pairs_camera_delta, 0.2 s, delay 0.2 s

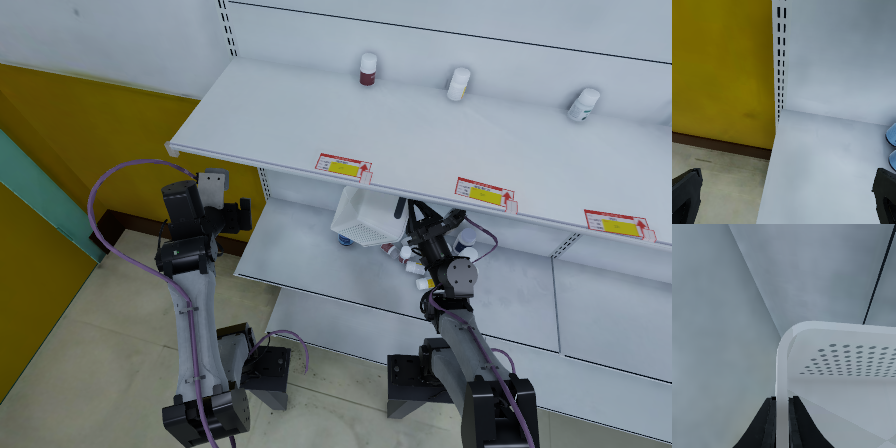R 164 -50 779, -38 -92 12, -10 17 98, 5. L -242 -49 810, 8 -43 90, 100 6 -6, 90. Camera 964, 0 -55 -84

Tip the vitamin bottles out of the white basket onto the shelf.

R: position x=-63 y=-2 z=-31 rotation rx=+9.6 ry=+12.9 rz=-16.1 grip=-5 | L: position x=+0 y=+0 z=+0
